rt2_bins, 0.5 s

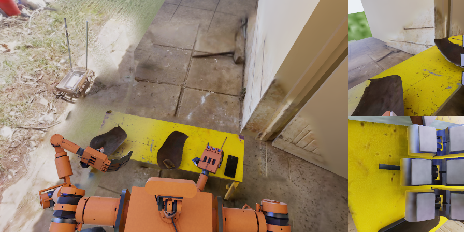R 460 -222 2, 3 -10 -99, -30 95 -10, 0, tips -142 -65 114, -99 -61 100, -72 -83 97, -53 -109 86. L 401 426 170, 93 -1 -36, 12 -94 31, 121, tips -132 38 143, -217 178 106, -191 209 105, -161 233 93. Camera -133 -17 1412, 55 4 -83, 8 -100 1

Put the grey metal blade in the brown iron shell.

0 96 133 128 128 128 128 255 127 128 127 128 128 128 128 128 128 128 128 128 128 128 128 128 128 128 0 128 128 128 128 128 128 128 128 128 128 128 128
